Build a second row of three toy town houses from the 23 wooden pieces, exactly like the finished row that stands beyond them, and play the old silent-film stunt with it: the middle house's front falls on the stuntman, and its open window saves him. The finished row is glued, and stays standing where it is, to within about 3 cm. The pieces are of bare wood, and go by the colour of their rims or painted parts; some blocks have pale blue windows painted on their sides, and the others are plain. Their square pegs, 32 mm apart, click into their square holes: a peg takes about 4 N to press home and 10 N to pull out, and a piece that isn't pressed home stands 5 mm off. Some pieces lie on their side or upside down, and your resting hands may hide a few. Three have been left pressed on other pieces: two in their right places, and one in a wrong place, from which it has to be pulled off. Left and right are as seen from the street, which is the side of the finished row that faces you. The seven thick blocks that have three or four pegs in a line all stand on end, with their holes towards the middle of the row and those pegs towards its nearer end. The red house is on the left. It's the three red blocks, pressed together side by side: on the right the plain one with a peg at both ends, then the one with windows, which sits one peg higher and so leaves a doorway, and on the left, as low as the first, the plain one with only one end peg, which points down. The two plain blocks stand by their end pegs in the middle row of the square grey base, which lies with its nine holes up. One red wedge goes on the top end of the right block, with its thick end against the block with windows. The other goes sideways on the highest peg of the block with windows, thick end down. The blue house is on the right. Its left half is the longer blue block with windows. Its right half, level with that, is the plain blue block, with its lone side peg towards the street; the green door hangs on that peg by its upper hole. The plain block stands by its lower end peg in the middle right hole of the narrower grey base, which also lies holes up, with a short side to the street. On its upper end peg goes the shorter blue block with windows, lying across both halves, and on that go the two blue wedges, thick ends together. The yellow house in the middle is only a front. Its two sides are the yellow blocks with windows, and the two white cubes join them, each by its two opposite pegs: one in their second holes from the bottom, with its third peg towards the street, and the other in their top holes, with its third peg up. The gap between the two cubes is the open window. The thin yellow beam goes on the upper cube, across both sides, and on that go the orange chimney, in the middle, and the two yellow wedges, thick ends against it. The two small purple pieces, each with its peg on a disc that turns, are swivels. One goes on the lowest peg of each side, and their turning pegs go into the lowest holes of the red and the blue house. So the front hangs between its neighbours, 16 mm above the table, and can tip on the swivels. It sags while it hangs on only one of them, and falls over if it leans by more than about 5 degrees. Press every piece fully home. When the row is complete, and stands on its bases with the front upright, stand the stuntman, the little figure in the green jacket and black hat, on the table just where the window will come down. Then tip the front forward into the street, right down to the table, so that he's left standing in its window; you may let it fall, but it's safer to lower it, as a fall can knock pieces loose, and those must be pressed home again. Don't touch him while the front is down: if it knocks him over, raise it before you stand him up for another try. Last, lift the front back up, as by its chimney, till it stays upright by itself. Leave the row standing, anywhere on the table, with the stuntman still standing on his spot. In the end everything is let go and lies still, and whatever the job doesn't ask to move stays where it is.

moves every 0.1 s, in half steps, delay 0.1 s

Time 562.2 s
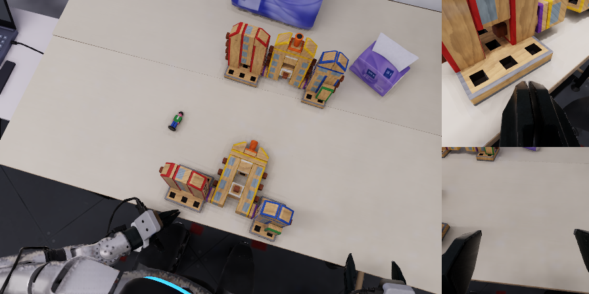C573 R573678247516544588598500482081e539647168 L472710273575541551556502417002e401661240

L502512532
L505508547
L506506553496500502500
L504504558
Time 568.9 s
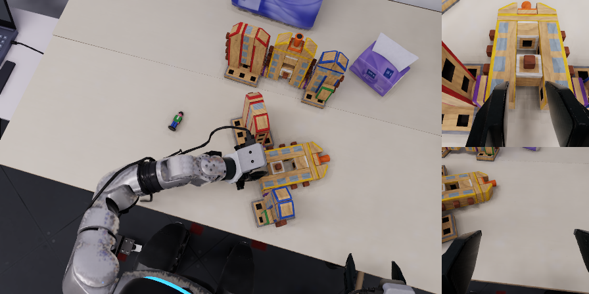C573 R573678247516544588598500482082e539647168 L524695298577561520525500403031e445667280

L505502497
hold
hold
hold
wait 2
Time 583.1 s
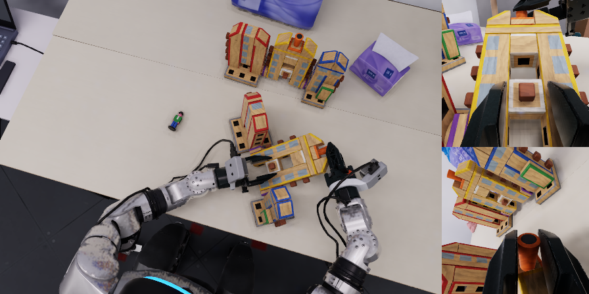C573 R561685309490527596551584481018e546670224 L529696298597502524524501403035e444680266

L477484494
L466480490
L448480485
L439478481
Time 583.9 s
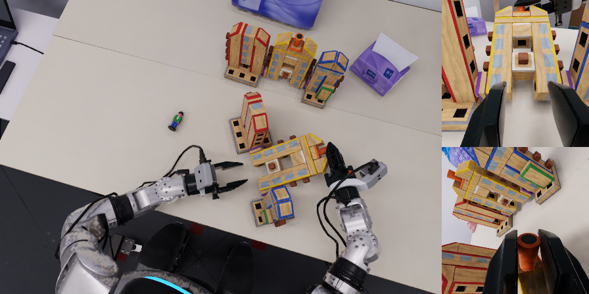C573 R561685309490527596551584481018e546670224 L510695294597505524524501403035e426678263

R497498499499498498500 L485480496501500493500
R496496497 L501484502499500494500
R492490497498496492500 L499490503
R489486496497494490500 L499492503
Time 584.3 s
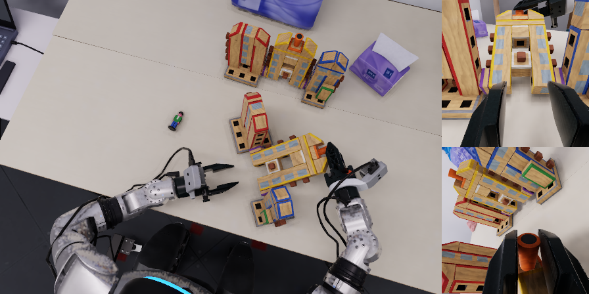C573 R560684309490527596552583482018e546669224 L507694292597503524524501403035e422676261

R485480496497492484500 L499494503
R482476495496490482500 L498494501
R477470494498490477500 L500496500
R472468494498492474500
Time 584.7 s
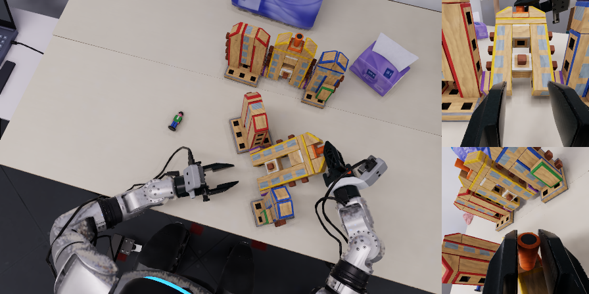C573 R558680308487529595561578484018e547669223 L507693293597503524524500403035e422676261

R467464492498492470500
R462462490499492467500
R456460488500494464500
R454462489502496463500
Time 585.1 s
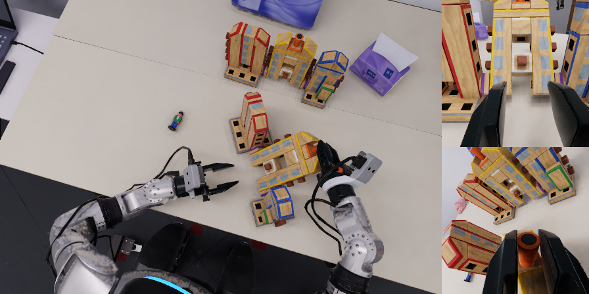C573 R552673307489532594575564487018e548669221 L507693293597502524524500403035e422676261

R452464488504496462500
R449466487506498462500
R446470486507498459500
R447474488507500459500
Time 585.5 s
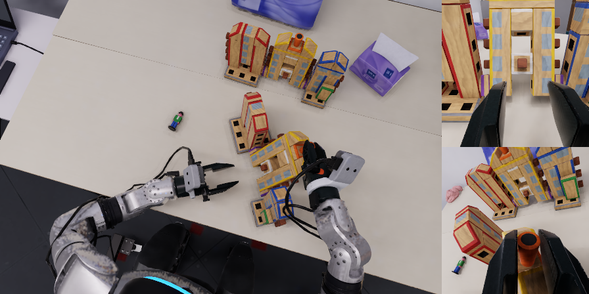C573 R543667305493532595589545491018e547669220 L507693293597502524524500403035e422676261

R449480487507500461500
R450484489508502463500
R453488490508502467500
R463492492508502471500
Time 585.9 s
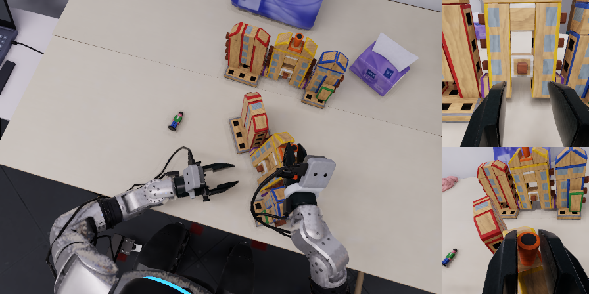C573 R533663303499528596597524494018e546670221 L507693293597502524524500403035e422676261

R475496494506502479500
R480498496503502483500
R483500497502504486500
R486500498502504486500
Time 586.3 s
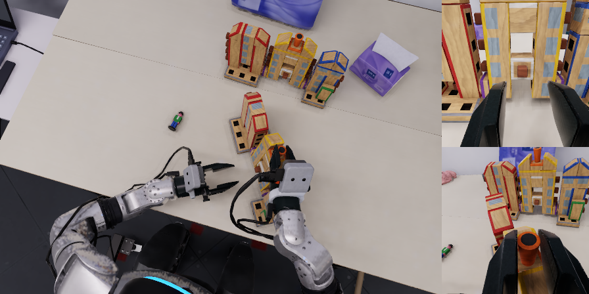C573 R527662301501525597599511496018e545671222 L507693292597502524524500403035e422676261

R493502499504504489500
R493502499502504490500
R493502499502504490500
R493502499502504490500
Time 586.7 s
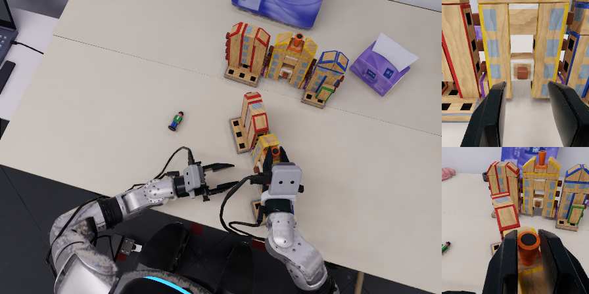C573 R524661301503524597600504496018e544672223 L507693292597502524524500403035e422676261

R496502500501504493500
R498502501499504494500
R504502503
R506502504
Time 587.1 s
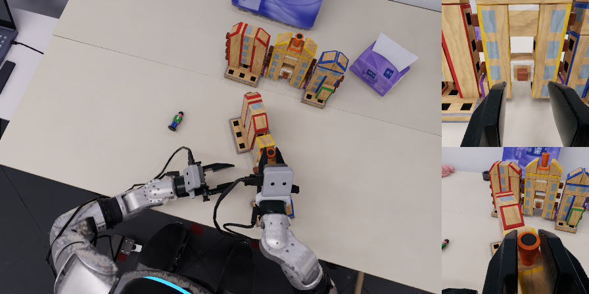C573 R522661300504523597600500496018e544672224 L507693292597502524524500403035e422676261

R508502503
R508502503
R508502503
R508502503
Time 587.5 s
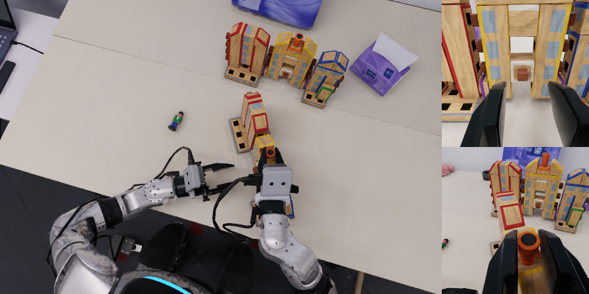C573 R521661300504523597600499496018e543672224 L507693292597502524524500403035e422676261

R508502503
R507502501
R505502502
R504502500
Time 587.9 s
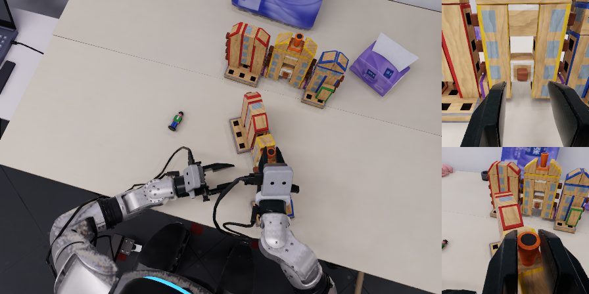C573 R522661300505523597600499495018e543672224 L507693292597502524524500403035e422676261

R504502500
hold
hold
R502502499500500500514 L482500500501496502500
R502502499500500500513 L466500499499492503500
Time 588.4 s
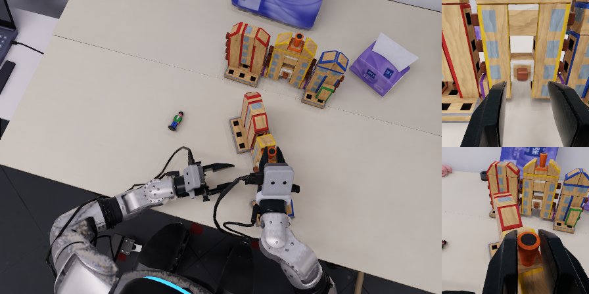C573 R522662300505523597600499495021e543672224 L506693293597503524524500403035e421676260

R497498499503500501507 L452498515495480504507
R497494499 L448496530495472504507
R496490495 L445502547493466508500
R496486491 L442504555492464511500
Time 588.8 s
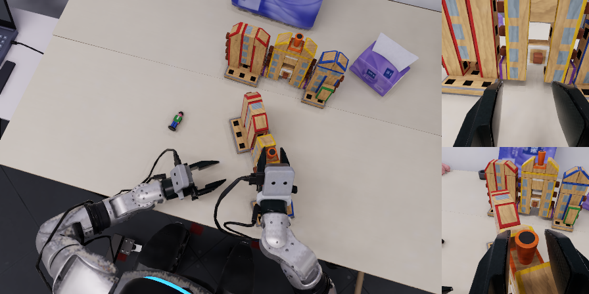C573 R523662300506523597600499494030e543672224 L497695296593508536536499407042e416674258

R496488493 L459502540495474507500
R497484479 L458504541495474507500
R496482469 L450506549493470508500
R494484470 L458504541495474507500
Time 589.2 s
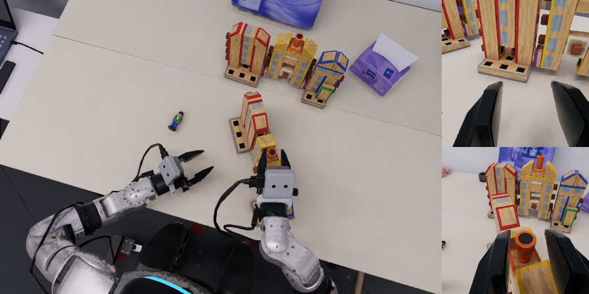C573 R523659298507522597600499494030e544672224 L489696304584515552553498415042e413671257

R493486459 L457504543493472508500
R495484445 L449508550493470508500
R494488452 L455508540495476507500
R506492448496494502500 L455508540495474507500
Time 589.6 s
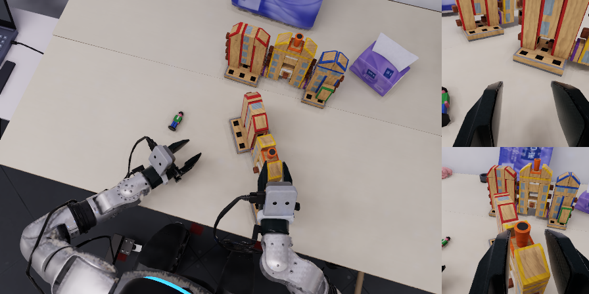C573 R522656291507522597600499493030e546670220 L481697311573521565567497425042e411669256

R524494439493492504500 L448512548492470511500
R524492444493492504500 L452510543494474510500
R530490452495490504500 L454510543494474510500
R545496456498490505500e507476401 L456506546495474509500
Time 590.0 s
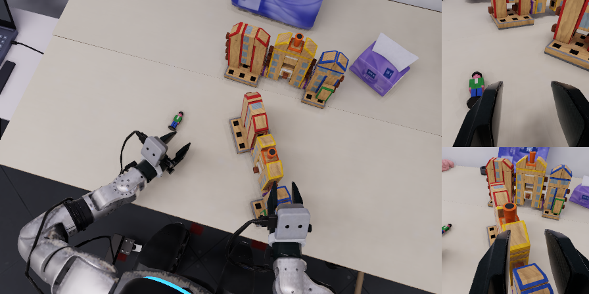C573 R527656281504526597600499496030e550667209 L473700318561528574577497437042e410668257

R561498452496492502500e496480393 L454506547496472511500
R566492457 L465510546496474511500
R570492457504498500500 L475516544495478509500
R574502455502500499500 L482518540496480506500
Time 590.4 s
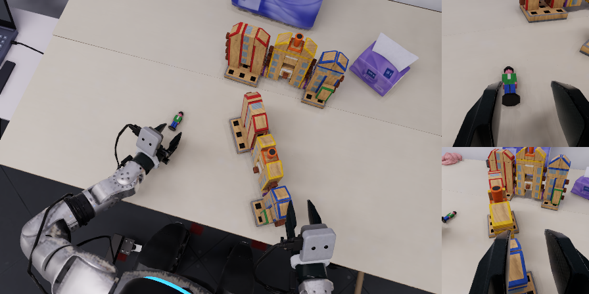C573 R535657272496529596600502503030e549665193 L467702325548533581586500449042e411669258

R576512454 L485514525498488505500
R576520454 L491506513500494504500
R576528454496504497500e466498448 L495500507
R572532456495508498500e470488448 L496496506
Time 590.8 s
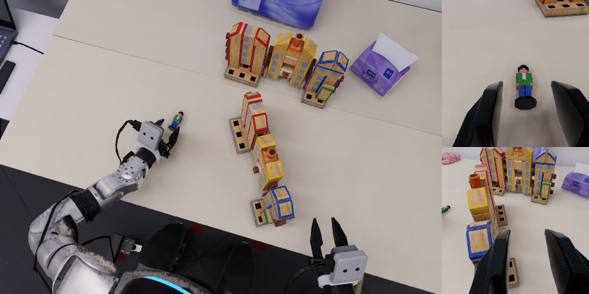C573 R546660264496529596600503504030e542669184 L465704328542535584589501455042e414670260

R567534459496508497500 L498496505
R563534460496508497500 L500494504
R562542458493512499500 L498496505
R555542462491512500500 L499498503
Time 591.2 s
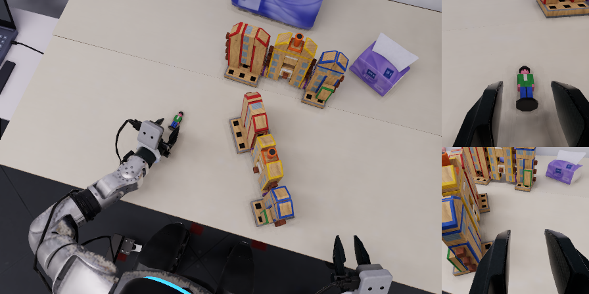C573 R558666257501531595600503498030e537668177 L465704329541535584590501455042e414670260

R548538466491512500500
R538532473491510500500
R524522481494506501500
R519520484494508501500
